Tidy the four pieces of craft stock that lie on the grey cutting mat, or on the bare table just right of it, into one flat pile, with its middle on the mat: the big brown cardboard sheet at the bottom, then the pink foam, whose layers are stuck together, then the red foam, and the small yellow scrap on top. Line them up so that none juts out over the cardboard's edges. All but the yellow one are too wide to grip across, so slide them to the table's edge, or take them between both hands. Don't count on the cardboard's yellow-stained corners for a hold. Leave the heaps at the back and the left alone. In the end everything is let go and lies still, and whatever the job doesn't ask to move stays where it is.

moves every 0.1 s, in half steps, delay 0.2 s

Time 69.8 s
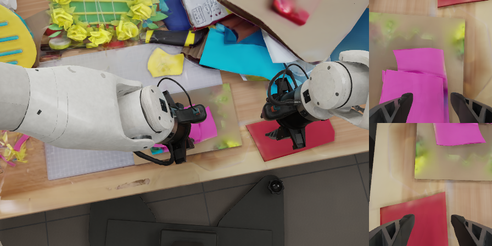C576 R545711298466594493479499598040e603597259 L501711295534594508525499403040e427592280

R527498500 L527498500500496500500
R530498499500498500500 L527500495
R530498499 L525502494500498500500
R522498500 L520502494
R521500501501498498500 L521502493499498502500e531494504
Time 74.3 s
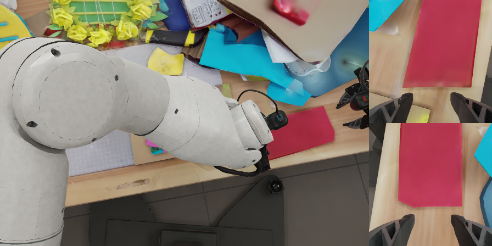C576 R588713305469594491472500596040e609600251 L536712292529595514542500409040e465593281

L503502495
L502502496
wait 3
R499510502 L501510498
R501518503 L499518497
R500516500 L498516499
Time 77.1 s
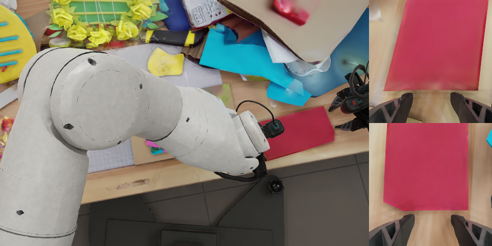C576 R587723306468594491471500596040e606605257 L537723291529595514542500409040e470601282

R500506500 L500504500
R500506500 L499506502
R498504499 L499504502
hold
hold
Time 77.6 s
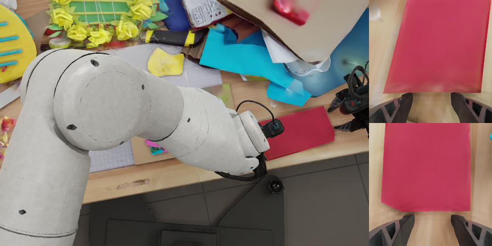C576 R587724306468594491471500596040e606605258 L537724291530595514542500409040e470601282

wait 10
R496500498 L502500501
R493498497 L504498502
R489498495 L505498503
R491500496 L509500504
R495500497 L511498505
R496500498 L510498503
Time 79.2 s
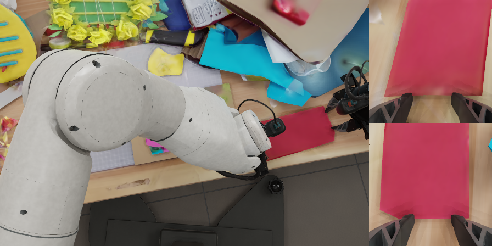C576 R585724306468594491471500596040e606605258 L538724292529595514542500409040e471602282

R495498497 L510498503
R493498497 L512498503
R493496497 L510494503
R494496495 L508492502
R494492495 L508486502
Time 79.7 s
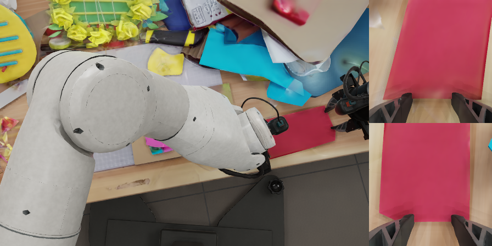C576 R585724306469595491472500596040e606605257 L539724292528595514542500409040e472602282

R494488495 L508480502
R493482497 L508474506
R493478497 L508472506
R493484497 L508478506
R492494498 L508486506
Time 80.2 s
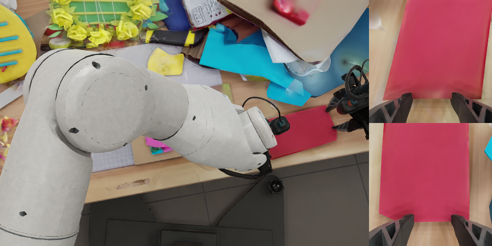C576 R585721305469595491472500596040e607604256 L539722291528595513542500409040e471600282

R493498497 L506490505
R493498497 L508490506
R493498497 L508492506
R493498497 L506494505
R493498497 L506492505
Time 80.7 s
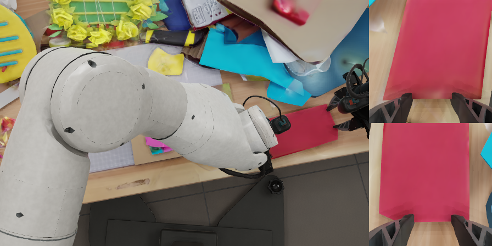C576 R585720306469595491472500596040e607603255 L539721292528595513542500409040e471599281

R493498497 L506492505
R493500497 L507494503
R493500497 L507496503
R493500497 L507496503
R493500497 L507496503
R493498497 L505496503
R493498497 L507496503
R493500497 L507496503
R493500497 L507496503
R493500497 L507496503
R493500497 L507496503
R486498487 L500494496
R479496479 L493492488
R474496476 L488492483501502498500
R473496478 L487492485
R470496479 L486492489
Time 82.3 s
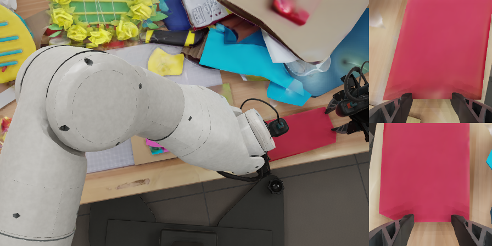C576 R583720303470595491472500596040e608602254 L537720289528595513542500409040e469598282

R469496481 L485492490
R468494483499500502500 L482492491
R468494484 L481492493
R467494486 L479492497501502498500
R467496486 L479494497
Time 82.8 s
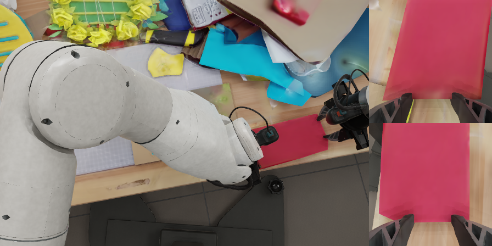C576 R578719299470595491472500596040e609601252 L532719286528595513542500409040e467595282

R466496488501500503500 L481494498
R464496487 L480494499
R463496489498500504500 L479492501
R464496492 L479494501504502497500
R463496493 L479494501
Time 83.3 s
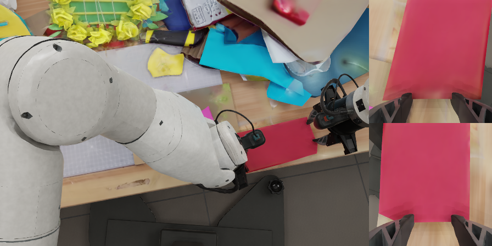C576 R571718297470595492473500596040e609600251 L525718284528595512541499409040e462593282

R461498492501500503500 L478496500
R463498493 L479496503
R463498493 L479496503
R462498495 L480496506
R462498495498500504500 L480496506499502497500
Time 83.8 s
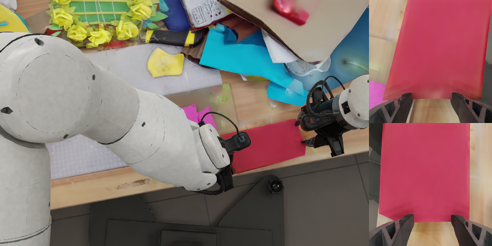C576 R564718296470595492474499597040e608599253 L518718283529595513540500408040e458591282

R462496495 L480494506e491484496
R463496498 L480494506e494484495
R463498498 L479496507
R463498498 L479496507
R462498500499500502500 L480496508501502498500
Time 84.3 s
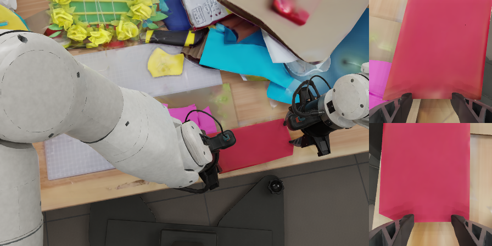C576 R557718296470595492475500597040e606599257 L511718284529595512539500408040e455588281

R462498500 L480496508
R462496500 L480496508
R462496500 L480496508
R462498500 L480496508
R464498500498500504500 L482494509
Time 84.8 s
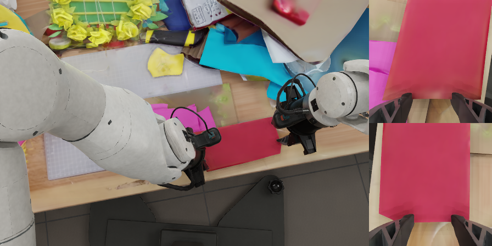C576 R551718297470595493476500597040e603599260 L504718285529595512538500408040e451586281

R464498500 L481494511502502496500
R465496503 L482494514
R464496505 L483496512
R464498505 L483496512
R462498504501500503500 L481494511
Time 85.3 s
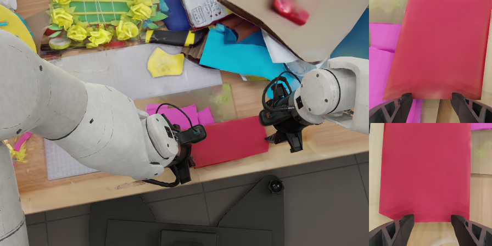C576 R544718298470595492476500597040e600599264 L498718287529595512538500407040e447585280

R464496505 L482494514501502498500
R464496505 L483496512
R463496507 L482496514
R463496507498500504500 L483494516
R465496508 L483494516
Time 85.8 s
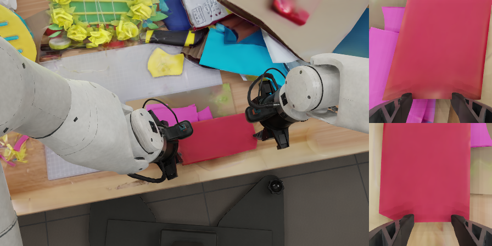C576 R537718300470595493477500597040e596600268 L491718289529595511537500407040e444583280

R465496508 L485494517
R465496508501500503500 L485494517
R465496508 L484494519502502496500
R467496509 L485494517
R475496506 L493496514
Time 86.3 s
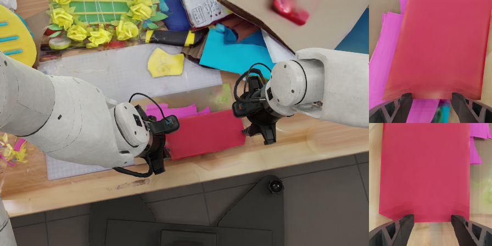C576 R531718302469595493478500598040e592601271 L484718292529595511536500407040e440582279

R476498504 L496496513
R472498507 L494494513
R472496507 L494494513
R475496506 L496494513
R476496504499500502500 L496494513
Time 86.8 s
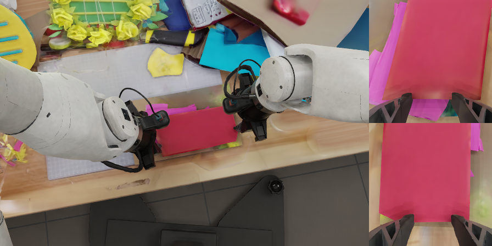C576 R527719304469595493478500598040e589602273 L480718294529595511536500407040e438582278

R476494504 L497494512
R479494503 L499496511502502496500
R479496503 L499496511
R479496503 L500496509
R479496501 L500494509
